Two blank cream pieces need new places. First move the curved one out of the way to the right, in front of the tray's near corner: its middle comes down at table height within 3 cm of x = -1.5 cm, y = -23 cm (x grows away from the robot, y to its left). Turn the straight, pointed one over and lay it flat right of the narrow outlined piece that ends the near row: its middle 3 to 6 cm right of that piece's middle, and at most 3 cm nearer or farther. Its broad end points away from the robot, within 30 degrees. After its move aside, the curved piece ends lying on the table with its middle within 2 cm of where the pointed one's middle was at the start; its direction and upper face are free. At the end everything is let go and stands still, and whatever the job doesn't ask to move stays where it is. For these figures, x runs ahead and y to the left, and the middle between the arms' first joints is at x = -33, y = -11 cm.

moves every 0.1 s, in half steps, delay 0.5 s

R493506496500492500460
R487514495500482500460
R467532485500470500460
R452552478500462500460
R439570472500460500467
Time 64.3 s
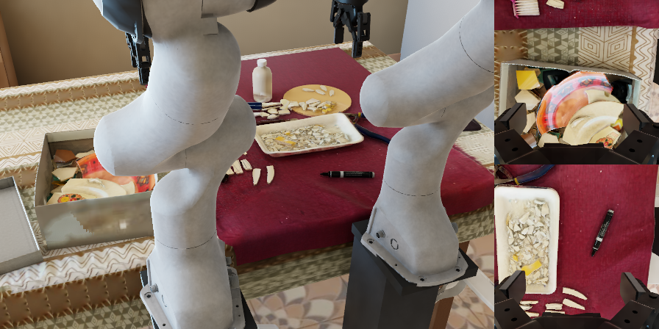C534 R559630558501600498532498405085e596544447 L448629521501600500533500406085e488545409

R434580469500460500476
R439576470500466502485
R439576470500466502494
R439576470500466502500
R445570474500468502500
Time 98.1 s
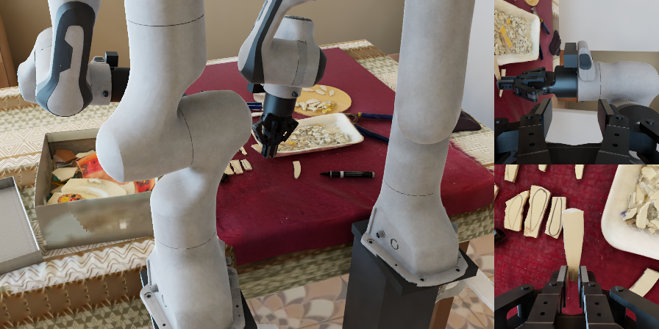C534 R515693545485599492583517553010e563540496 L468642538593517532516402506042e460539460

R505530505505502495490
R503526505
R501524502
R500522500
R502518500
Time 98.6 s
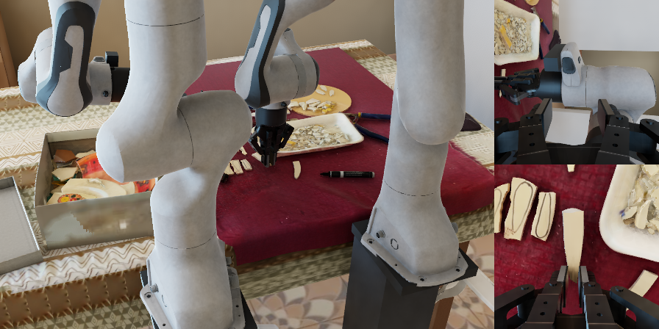C534 R516698545499600498584502554010e555543496 L468642538593517532516402506042e460539460

R502514500
R502512500
R500510500
R500510500
R500508500
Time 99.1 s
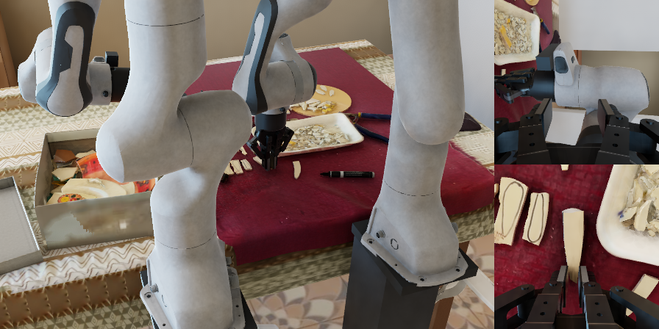C534 R516701546500600499585500553010e551544496 L468642538593517532516402506042e460539460

R500506500
hold
hold
hold
hold
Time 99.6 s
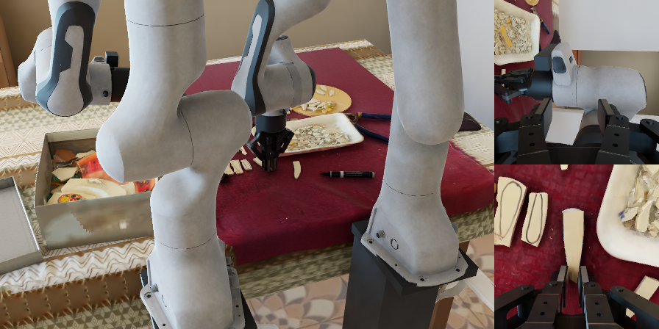C534 R516702546500600500584500554010e550545497 L468642538593517532516402506042e460539460

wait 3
R500498498500500500514
R500498498500500500511
R500498498500500500511
hold
hold
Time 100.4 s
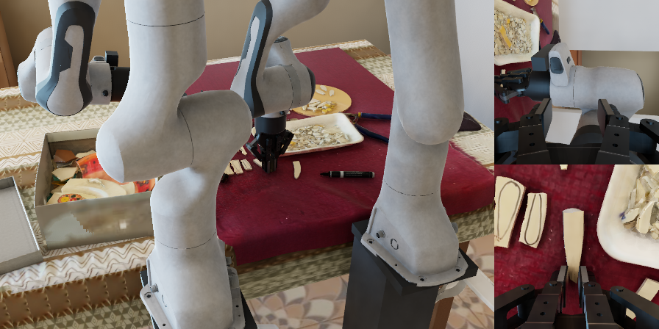C534 R516703546500600500584500554010e549546497 L468642538593517532517402505042e460539460

hold
hold
hold
hold
hold
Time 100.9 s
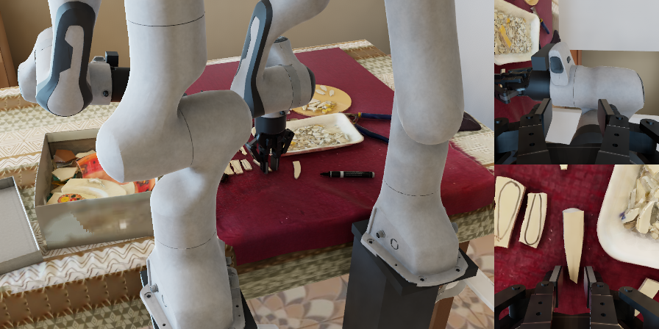C534 R516703546500600500584500554021e549545497 L468642538593517532516402506042e460539460

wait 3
R502490500
R502484500
R505464497
R506446491
R525432484496512501500
R541426477493522502500
R562446476491532504519
R567468478490536506519
R563484481491534504516
R552498488493534502507
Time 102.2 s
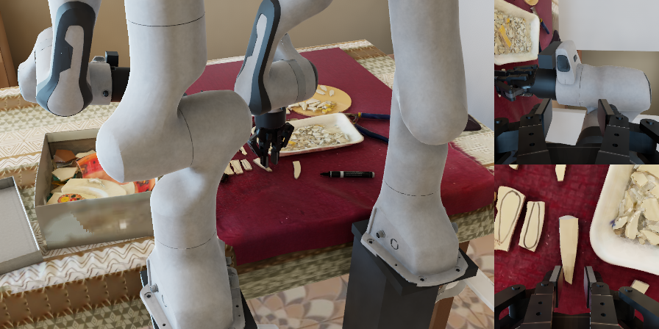C534 R516698548501600503584497555021e553544495 L468642538593517532516402506042e460539460

R543506494496532501500
R535508501496528499500
R530508505498524500500
R521506507500518500500
R516508508500522500500
